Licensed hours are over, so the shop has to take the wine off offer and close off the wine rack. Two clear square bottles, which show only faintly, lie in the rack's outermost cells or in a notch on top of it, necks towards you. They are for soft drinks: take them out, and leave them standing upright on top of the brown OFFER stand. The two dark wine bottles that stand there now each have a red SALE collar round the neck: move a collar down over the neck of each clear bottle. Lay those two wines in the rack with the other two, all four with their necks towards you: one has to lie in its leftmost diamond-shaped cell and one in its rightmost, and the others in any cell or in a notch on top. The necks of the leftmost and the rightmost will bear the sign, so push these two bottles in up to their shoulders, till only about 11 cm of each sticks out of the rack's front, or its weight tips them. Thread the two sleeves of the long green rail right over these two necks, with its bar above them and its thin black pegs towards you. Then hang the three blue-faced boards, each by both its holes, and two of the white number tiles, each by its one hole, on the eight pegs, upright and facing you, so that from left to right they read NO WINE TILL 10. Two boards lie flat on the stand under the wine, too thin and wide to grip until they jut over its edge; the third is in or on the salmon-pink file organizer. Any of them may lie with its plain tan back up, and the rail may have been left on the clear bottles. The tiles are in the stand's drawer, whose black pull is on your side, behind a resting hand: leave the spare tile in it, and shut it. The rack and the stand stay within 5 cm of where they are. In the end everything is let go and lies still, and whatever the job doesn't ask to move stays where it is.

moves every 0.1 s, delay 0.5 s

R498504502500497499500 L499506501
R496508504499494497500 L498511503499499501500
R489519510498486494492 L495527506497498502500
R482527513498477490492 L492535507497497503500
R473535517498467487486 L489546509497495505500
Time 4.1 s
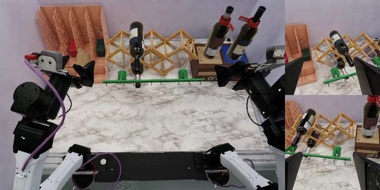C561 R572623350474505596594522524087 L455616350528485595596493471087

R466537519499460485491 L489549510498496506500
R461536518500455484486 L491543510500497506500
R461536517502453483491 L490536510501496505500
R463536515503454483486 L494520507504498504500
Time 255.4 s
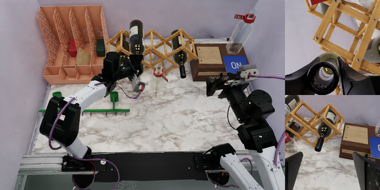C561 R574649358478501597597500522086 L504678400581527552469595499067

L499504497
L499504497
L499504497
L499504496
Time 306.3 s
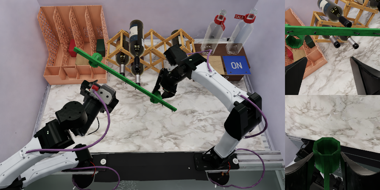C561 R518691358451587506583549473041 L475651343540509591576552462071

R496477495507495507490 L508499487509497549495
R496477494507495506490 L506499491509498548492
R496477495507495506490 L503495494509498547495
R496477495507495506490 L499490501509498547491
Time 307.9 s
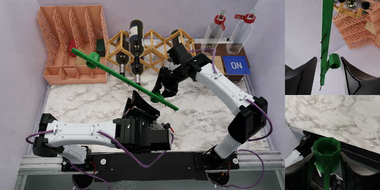C561 R518686356445583508581556481041 L496652336509531595448583478041

R497499501 L492488504506498506500
R497499501 L492488504506498506500
R497499501 L492488504506498506500
R497499501 L492488504506498506500
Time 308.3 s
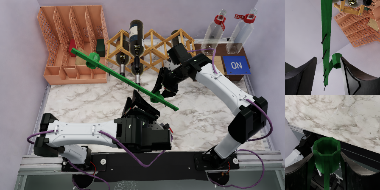C561 R517686356444583508581556481041 L496651336508531595445581478041

R497499501 L492488504506498506500
R497499501 L492488504506498506500
R497499501 L493490503505498505500
R497499502 L495492502504498504500
R498500502 L497495501502499502500
R499500502 L499498501
R499500502
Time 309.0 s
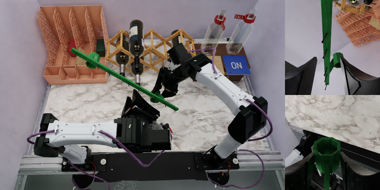C561 R517686356444583508581556481041 L495650336507529595444580480041

hold
hold
hold
L498504504499500500500
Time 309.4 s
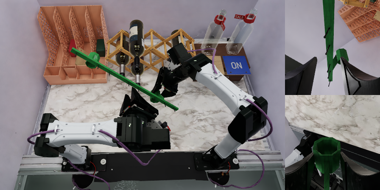C561 R517686356444582508580556481041 L494648337505527596441579482041

L496507508498500499500
L497510517
L497511523498501499500
L501510525498502498500
L507509524497503497500
L512510520497505496500
L514511518497506496500
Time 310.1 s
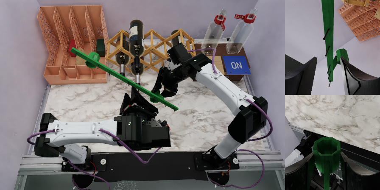C561 R517686356444582508580557481041 L493650340502526597440577481041

L513510512497506496500
L511506507497506495500
L510504502497506495500
L508506500497506495500
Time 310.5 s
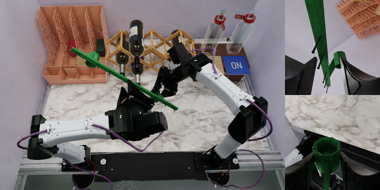C561 R517685356444582508580557481041 L491650348499525597440577480041

L507504500497505496500
L507502501498504496500
L507502501498503496460
L506502500498503496460
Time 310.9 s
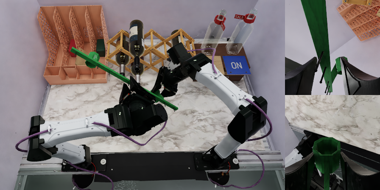C561 R517686357444582508580557481041 L493651351500525597439577480041

L506503500498503496474
L506503500498503496484
L506503500498503496484
L506503500498503496484
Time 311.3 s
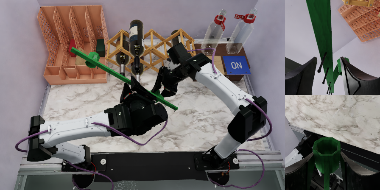C561 R517686357444582508580557481041 L493651351501525597438576481027

L506503500497503497490
L506503500497503497490
L506503500498503497490
L506503500498503497490
L506503500498503497490
L506503500497503497490
L506503500497503497490
L506503500498503497490
L506503499497503497490
L506503499497503497490
L506503500497503497490
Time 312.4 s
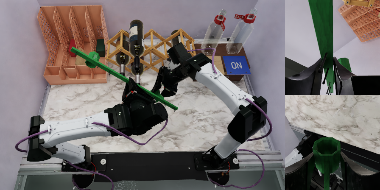C561 R517686357444582508580557481041 L493651351501524597440577481016

L506503500498503497490
L506503499498503497490
L506503499497503497490
L506503500497503497490
L506503499497503497490
L506503499498503497490
L506503499498503497490
L506503500497503497490
L506503500497503497490
L506503500497503497490
L505503499498503497490
L506503499497503497490
L505503499497503497490
L505503499497503497490
R501502500500500499490 L506503500497503498490
R502503500500501498490 L506503500497503498490
R502503500500501498514 L506503499497503498490
R502503500 L506503499497503497490
R502503500 L506503499497503497490
R501503500500500498490 L504502500498503498490
R501503499500500498489 L503501499499502498490
R501502499500500499492 L503501499
L503501499499502498490
R499501498 L503501499499502498490
R499501498 L503501499499502498490
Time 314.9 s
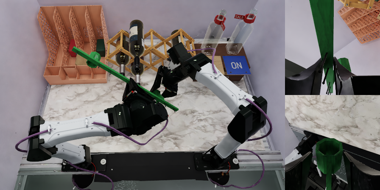C561 R517686357444583509580556481051 L494652351502526597440577481016

R499501498499500500520 L503501499499502498490
R499501498499500500520 L503501499499502498490
R499501498499500500515 L503501499499502498490
R499501498
R499501498
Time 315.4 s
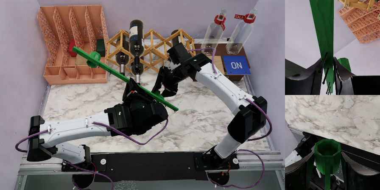C561 R518686357445583509581555481046 L494652351502526597439577481016

R499501498
hold
R509489498501501499509
R519477497502502499509
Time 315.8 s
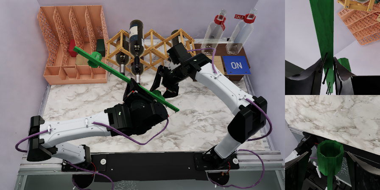C561 R518686357445583509581555481063 L495652351504527596440578481016

R527464494502501499507 L498499500
R533454491 L498500500
R538458493510500497500
R540469493517499494500
